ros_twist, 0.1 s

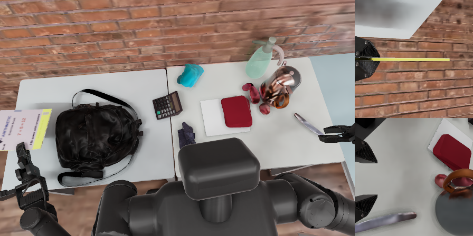R 246 -590 143, 26 50 -83, 56 -78 -30, 54. L 307 718 158, 92 38 -8, 9 -1 100, 5. Camera 22 79 1102, 35 -3 -94, -9 -100 0

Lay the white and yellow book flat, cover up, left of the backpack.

right_twist: {linear: {x: 0.001, y: -0.097, z: -0.040}, angular: {x: -0.32, y: -0.15, z: 0.12}}
right_gripper: {position: 0.055}
left_twist: {linear: {x: -0.010, y: 0.064, z: -0.113}, angular: {x: 0.05, y: 0.16, z: 0.12}}
left_gripper: {position: 0.000}
